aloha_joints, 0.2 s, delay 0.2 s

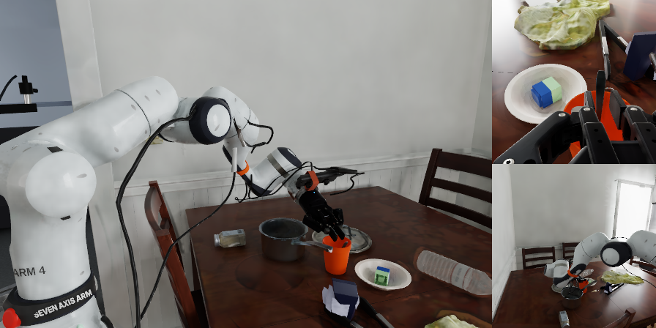R joints 3 65 -2 -63 -52 88 -44, 637 -210 109, -39 -84 -38, -90 43 -1, 22. Camera -125 -592 527, 70 67 -24, 69 -73 -3
[0.058, 1.131, -0.043, -1.097, -0.915, 1.530, -0.771, 0.26]

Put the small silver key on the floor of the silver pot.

[-0.166, 0.696, 0.081, -1.543, -0.747, 1.870, -0.866, 0.48]
